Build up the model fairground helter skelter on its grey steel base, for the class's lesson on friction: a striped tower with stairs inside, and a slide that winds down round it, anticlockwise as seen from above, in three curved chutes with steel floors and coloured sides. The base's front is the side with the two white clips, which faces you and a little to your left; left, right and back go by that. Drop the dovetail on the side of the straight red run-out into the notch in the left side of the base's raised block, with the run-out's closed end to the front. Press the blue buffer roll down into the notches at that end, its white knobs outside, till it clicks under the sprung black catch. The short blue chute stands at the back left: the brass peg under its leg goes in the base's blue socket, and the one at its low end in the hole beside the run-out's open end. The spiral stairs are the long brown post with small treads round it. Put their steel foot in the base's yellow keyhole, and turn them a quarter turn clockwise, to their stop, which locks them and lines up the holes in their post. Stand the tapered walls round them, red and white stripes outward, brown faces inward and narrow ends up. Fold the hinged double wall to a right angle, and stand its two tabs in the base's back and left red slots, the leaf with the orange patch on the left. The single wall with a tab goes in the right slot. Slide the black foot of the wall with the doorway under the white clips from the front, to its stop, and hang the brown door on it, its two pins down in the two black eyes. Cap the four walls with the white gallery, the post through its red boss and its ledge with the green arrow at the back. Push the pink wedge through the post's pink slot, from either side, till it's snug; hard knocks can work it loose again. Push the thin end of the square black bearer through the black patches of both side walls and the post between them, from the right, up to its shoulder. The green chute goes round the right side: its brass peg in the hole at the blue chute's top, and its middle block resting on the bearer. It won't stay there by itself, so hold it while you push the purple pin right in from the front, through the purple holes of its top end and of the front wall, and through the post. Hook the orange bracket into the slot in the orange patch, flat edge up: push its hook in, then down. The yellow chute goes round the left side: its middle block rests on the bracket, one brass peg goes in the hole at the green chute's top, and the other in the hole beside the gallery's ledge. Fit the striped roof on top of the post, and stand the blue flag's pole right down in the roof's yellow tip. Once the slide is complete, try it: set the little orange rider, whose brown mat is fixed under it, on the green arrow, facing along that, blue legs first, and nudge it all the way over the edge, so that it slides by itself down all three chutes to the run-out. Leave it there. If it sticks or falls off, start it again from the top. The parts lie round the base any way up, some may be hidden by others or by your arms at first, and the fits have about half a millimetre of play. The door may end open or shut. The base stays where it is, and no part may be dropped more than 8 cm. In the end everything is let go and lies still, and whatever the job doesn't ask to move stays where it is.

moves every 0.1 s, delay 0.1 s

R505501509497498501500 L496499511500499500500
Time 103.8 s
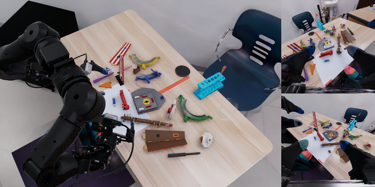C555 R479723378529527592596499471094e431674307 L465720416595530499496511401095e367682408

R511502517495495501500 L492499522499497500500
R514499526494494500500 L488499532500497500500
R513500529492493499500e529520496 L486500533499497500500
R510499528493493499500e533518495 L485501532500497500500
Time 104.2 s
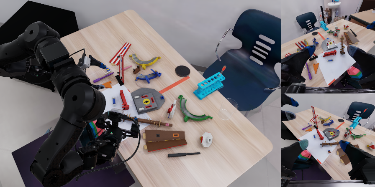C555 R483725384523537590597500475094e435680308 L463718426596528503501509400095e366680411

R505500526491492498460 L485501532500497501500
R501502525490493498460 L485501534499496501500
R499500524491494497460 L486501533500497500500
R495501522491494497474e522516507 L485501533500497500500
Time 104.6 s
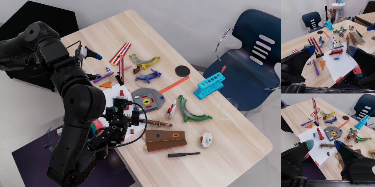C555 R485728394515549586599496485056e444687308 L458717439596527508506507400095e365678415

R492502522491494497487e522516508 L485501535499496501500
R491503520491493497500 L486500534499496501500
R492504519491494498500 L486500534500497500500
R491506519490494498500 L485500535500496500500
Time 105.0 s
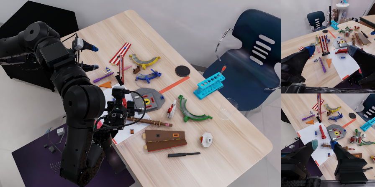C555 R482730401509561578600493495037e451694313 L453717451596526512511505401095e364677419

R491506519491494498500 L486499535499496500500
R493508519492493499500e517517521 L487498535499496500500
R494512518491493499500e520516523 L487498537500496500500
R496513517491493499500 L488497535500496499500
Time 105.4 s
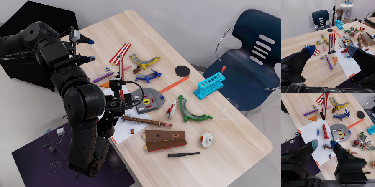C555 R478734408503571570599491505037e456701322 L448717464595527517517502401095e365676424

R497516521490491500500 L488497535500497499500e502492523
R499521524488489501500 L488496536500497499500e503489525
R503523526487489501500e532510542 L490499530500498501500
R506521523487490501500e534504538 L491500522500498501500
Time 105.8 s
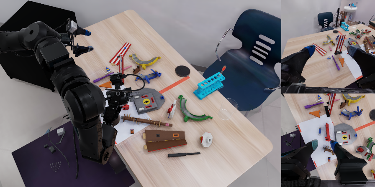C555 R476740415495580560598493518037e462707333 L444716476595524521522500402095e366674430

R508514515491494500500 L495499514
R506511513493496500500 L498498508e501491510
R504512510492496500500 L500498503e500490510
R503509509494497499500e522495516 L499502499
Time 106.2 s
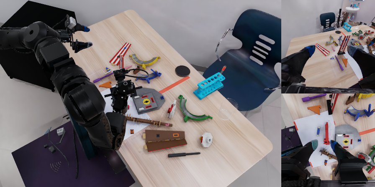C555 R478747422487588546596499529037e472708345 L442715483594524523524501403095e366673434

R503508507496498499500e522494509 L498503499
R504509504497498498500 L498501500
R504509503497500499500 L498501500
R500507504
